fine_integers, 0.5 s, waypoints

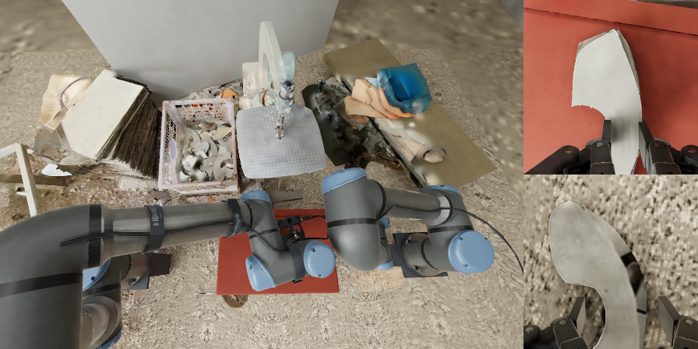R 150 -364 15, 6 -27 -96, -98 -18 0, 65. L 56 2 345, 20 22 -96, 20 -96 -18, 25. Camera -2 76 1144, 38 -3 -93, -4 -100 2
15047,-36355,1502,22655,-18824,3272,6520,5615,243,34515,-29080,-2730,-3266,2461

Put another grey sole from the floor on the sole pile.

14883,-36260,1490,22660,-18832,3283,0,5619,222,34956,-29070,-2749,-3266,5818
